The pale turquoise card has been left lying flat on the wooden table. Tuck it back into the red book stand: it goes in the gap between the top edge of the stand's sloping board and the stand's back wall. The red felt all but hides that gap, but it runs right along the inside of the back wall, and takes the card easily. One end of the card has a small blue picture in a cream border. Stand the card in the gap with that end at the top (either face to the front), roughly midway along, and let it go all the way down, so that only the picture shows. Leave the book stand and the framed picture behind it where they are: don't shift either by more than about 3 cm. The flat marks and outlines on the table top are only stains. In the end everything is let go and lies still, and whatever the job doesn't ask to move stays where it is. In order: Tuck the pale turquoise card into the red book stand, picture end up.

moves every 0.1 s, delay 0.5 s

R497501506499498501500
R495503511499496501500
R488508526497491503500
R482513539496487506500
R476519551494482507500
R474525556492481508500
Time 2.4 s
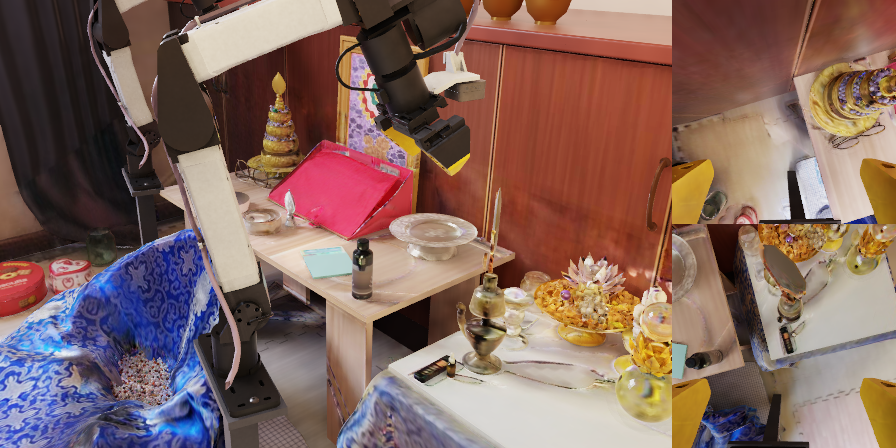C523 R532565461542589518540500408094 L433566694543589515538497408094

R473531557491480508500
R473533556491481507500
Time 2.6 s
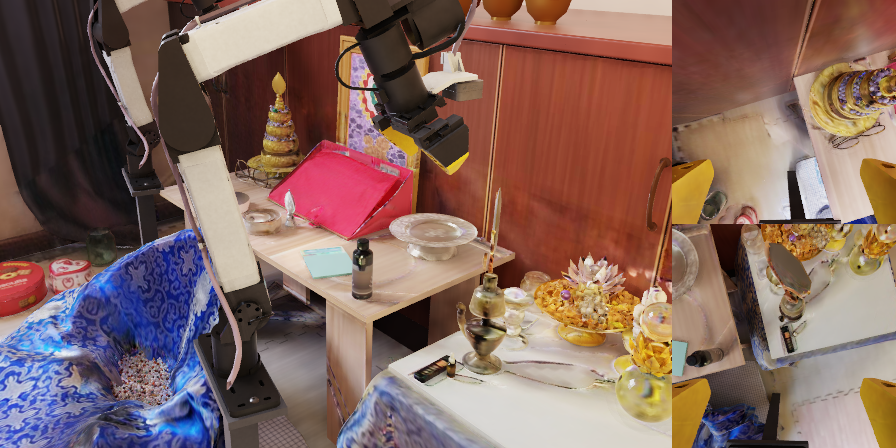C523 R531566463541589518543499410094 L433566694543589515538497408094

R474535555491481506500
R476536556491481505500
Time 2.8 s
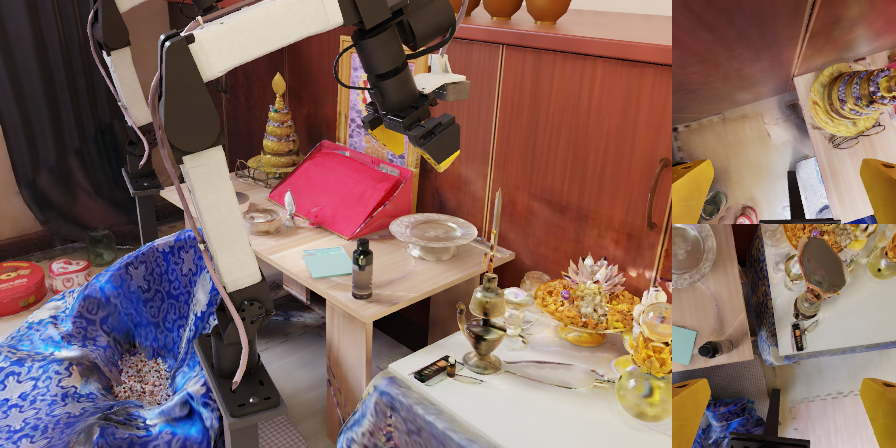C523 R528568471536591521552499415094 L433566694543589515538497408094

R476539556491481504500
R476541555491480504500
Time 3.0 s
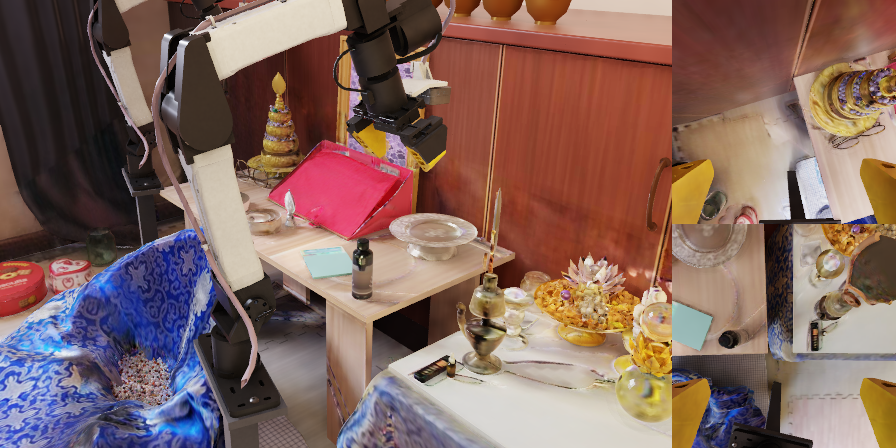C523 R523572482528594521564498423094 L433566694543589515538497408094

R476542553490479504500
R477543552490478504500
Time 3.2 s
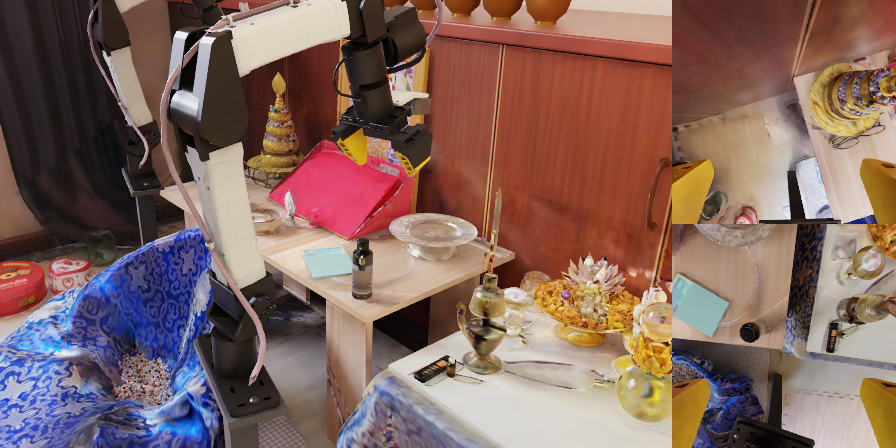C523 R517578492521596519574497432094 L433566694543589515538497408094

R479542554491476503500
R481538556493474501500
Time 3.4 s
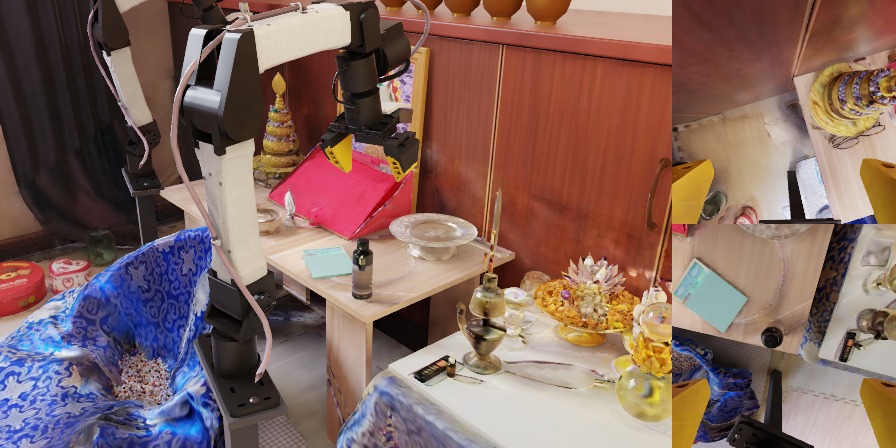C523 R513584502516597517582497442094 L433566694543589515538497408094

R482538554493471501500
R482540553492469501500
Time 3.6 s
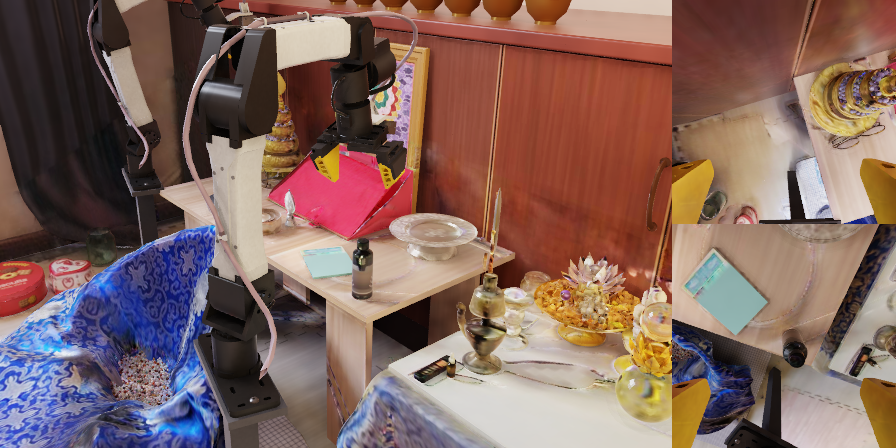C523 R508592511511599512588496453094 L433566694543589515538497408094

R485540546492468501500
R486539540491468501500
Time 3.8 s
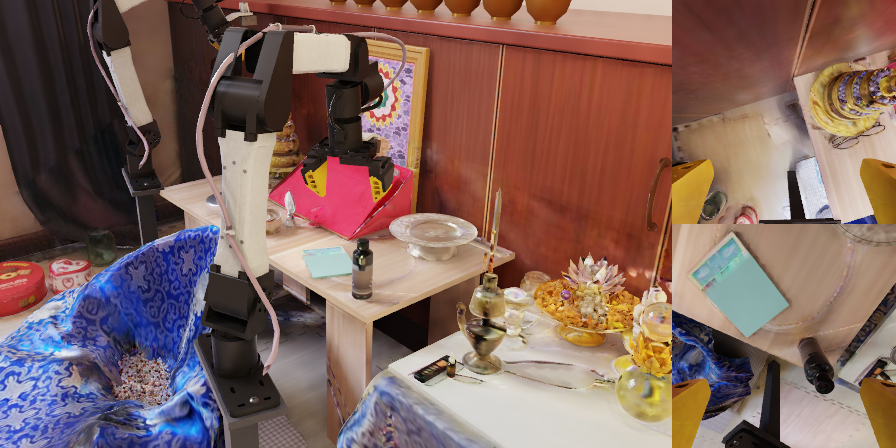C523 R503601519505600505593497464094 L433566694543589515538497408094

R490532530493473500500
R494528525495477500500
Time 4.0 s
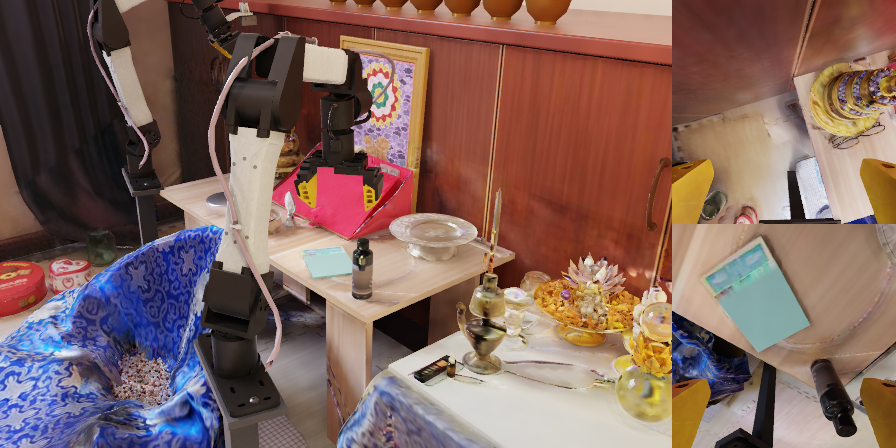C523 R499609527502600499597497477094 L433566694543589515538497408094

R497518517497484499500
R499512512499489499500
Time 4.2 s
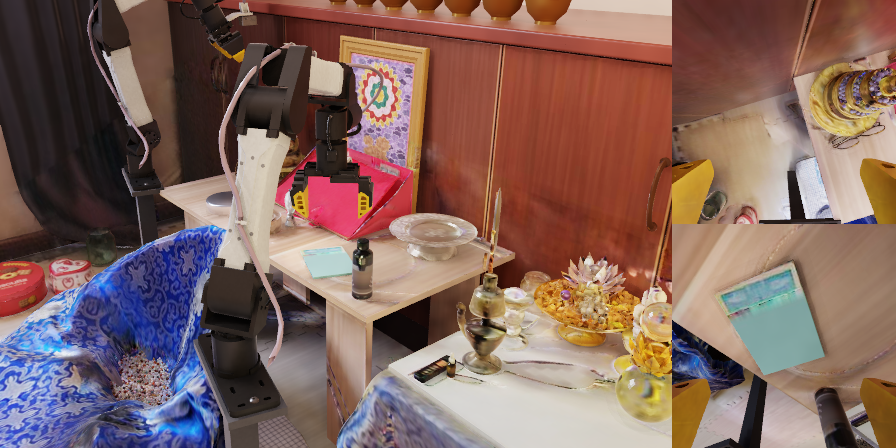C523 R496617536501600494600498492094 L433566694543589515538497408094

R499505508501493499500
R500501507502496500500
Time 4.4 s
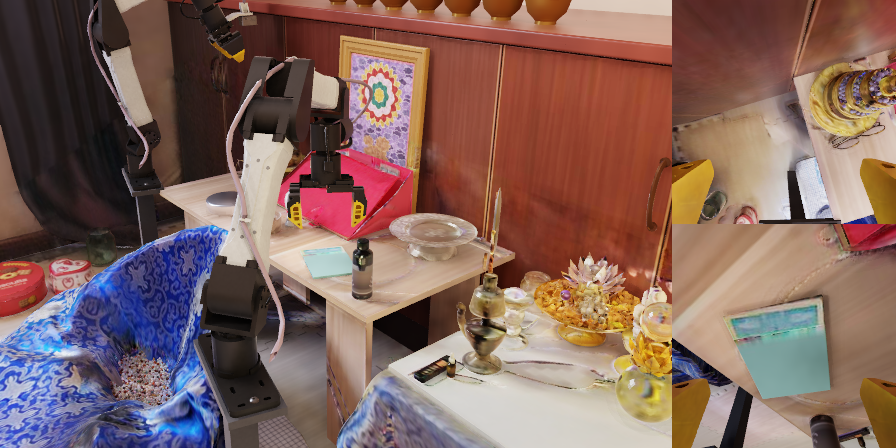C523 R493625541501599488600500507094 L433566694543589515538497408094

R500500506501497500500
R499500506
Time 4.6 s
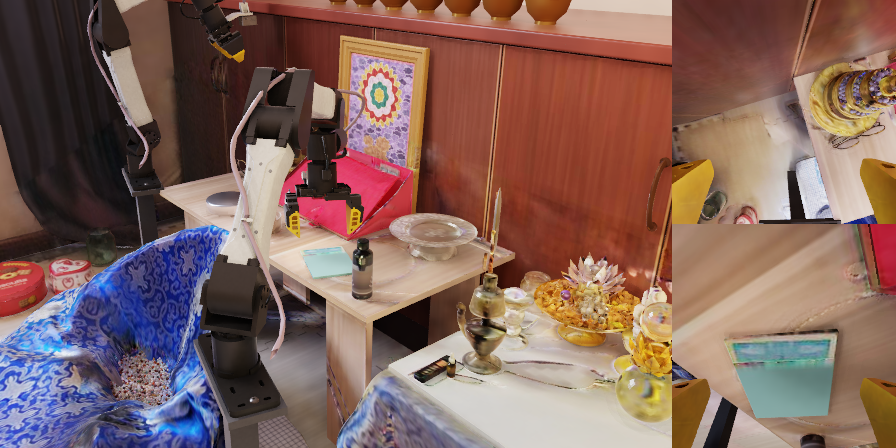C523 R492630544502599485598501518094 L433566694543589515538497408094

R500500507
R500500507
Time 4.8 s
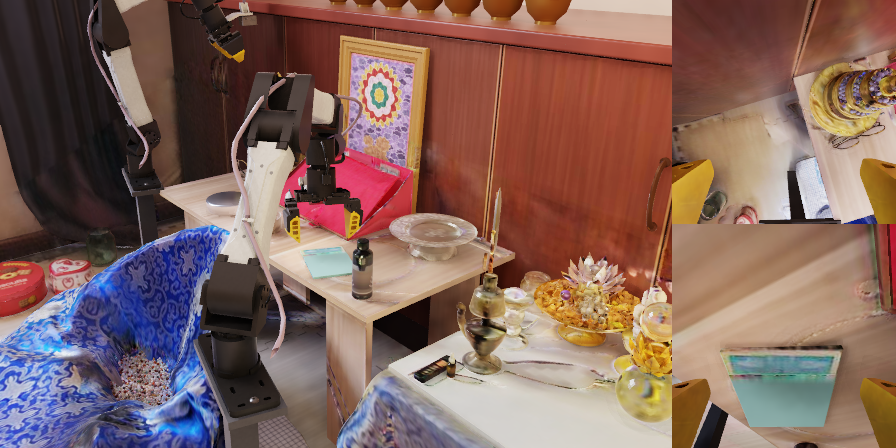C523 R492632545503599483598501522094 L433566694543589515538497408094

R499500505
R499500503
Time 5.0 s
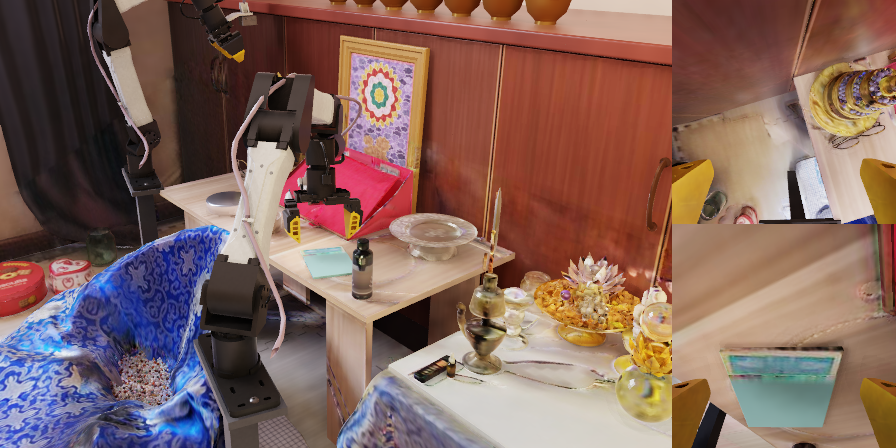C523 R492632545503599483597501523094 L433566694543589515538497408094

R499500502
hold
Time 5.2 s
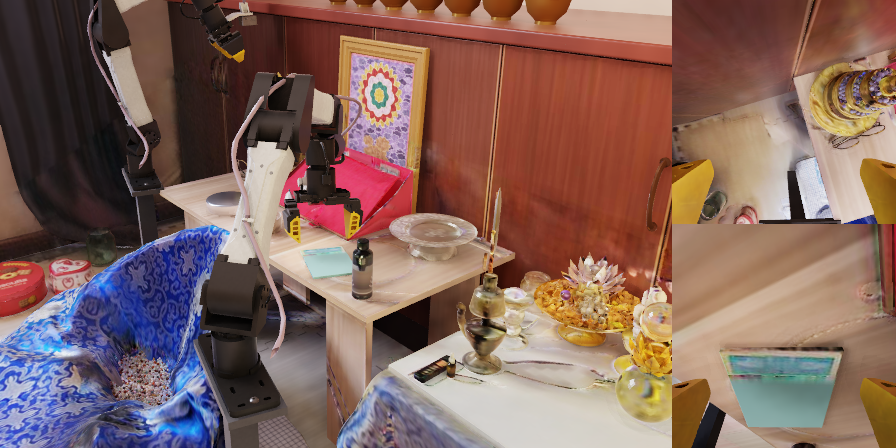C523 R492632545503599483597501523094 L433566694543589515538497408094

hold
hold
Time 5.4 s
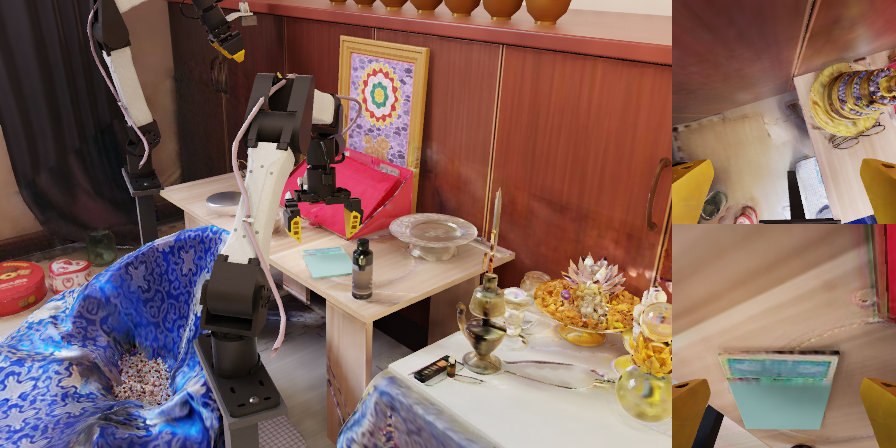C523 R492632546503599484597501524094 L433566694543589515538497408094

R499504497503500500500
R498509495506501499500
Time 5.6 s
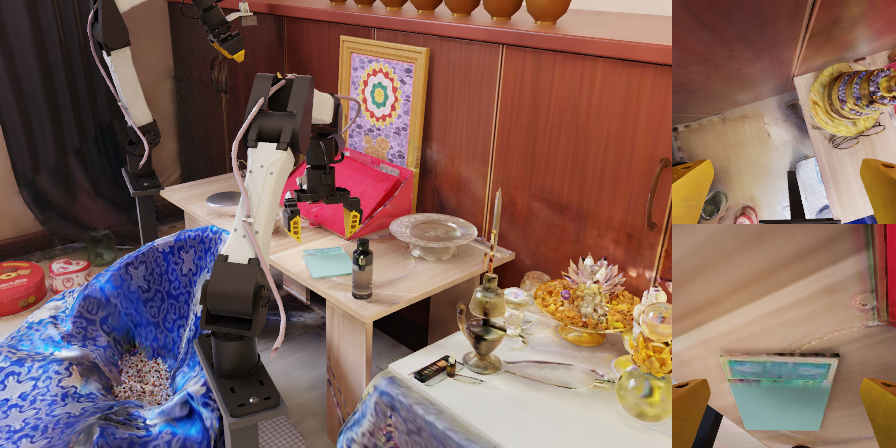C523 R492632546503599484597501525094 L433566694543589515538497408094

R497509490504501500500
R497498490503501500500
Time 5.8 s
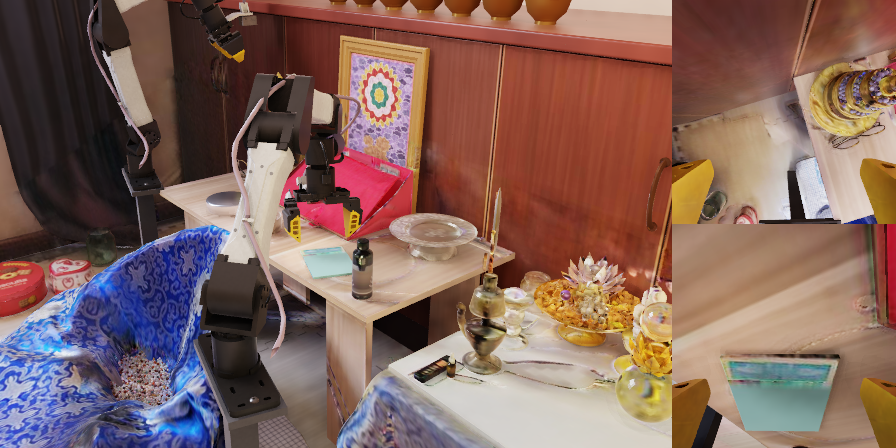C523 R492632546503599484597501525094 L433566694543589515538497408094

R498495492
R498492495
R499490495
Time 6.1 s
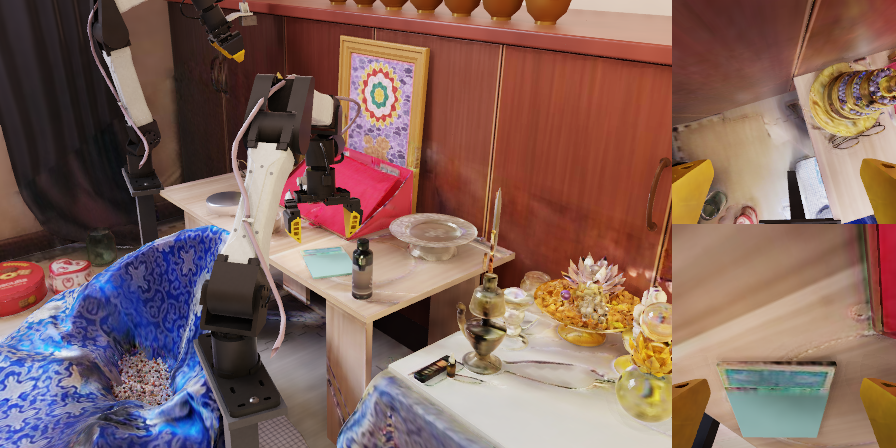C523 R492635547504599487597500525094 L433566694543589515538497408094

R499490495
R499490495
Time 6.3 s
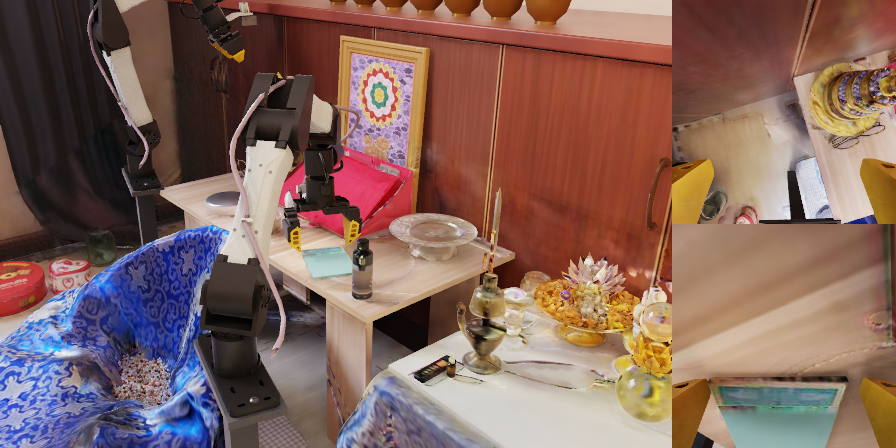C523 R492638546504599488597499525094 L433566694543589515538497408094

R499490496
R500491498
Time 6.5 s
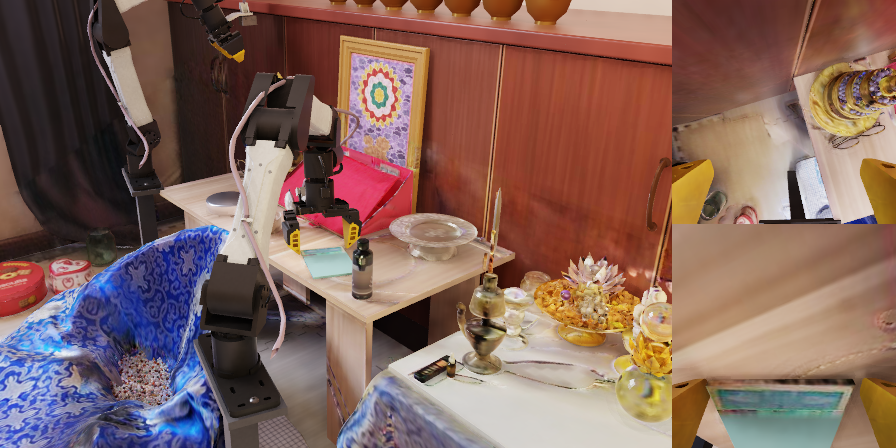C523 R491638546504599488597499525094 L433566694543589515538497408094

R500492500
R501495500
hold
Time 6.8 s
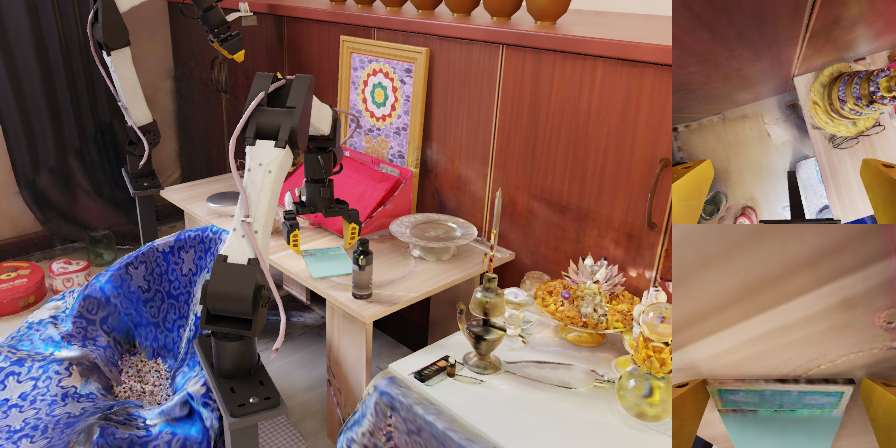C523 R491638545504599488597499525094 L433566694543589515538497408094

hold
hold
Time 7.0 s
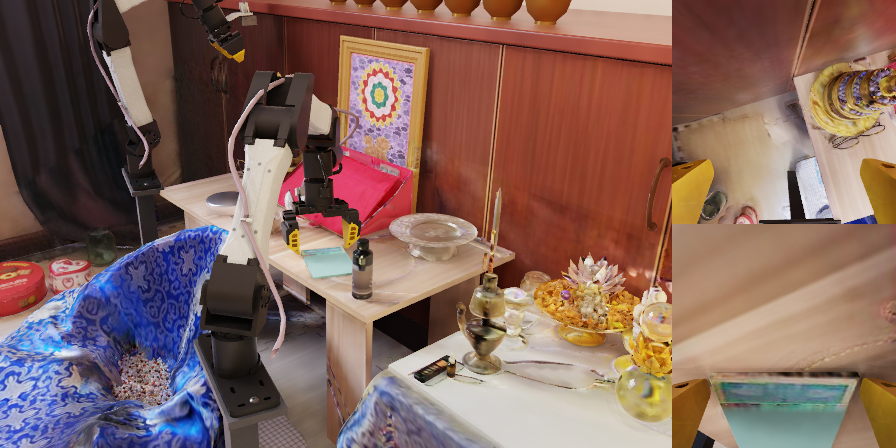C523 R491638545504599488597499525094 L433566694543589515538497408094

hold
hold
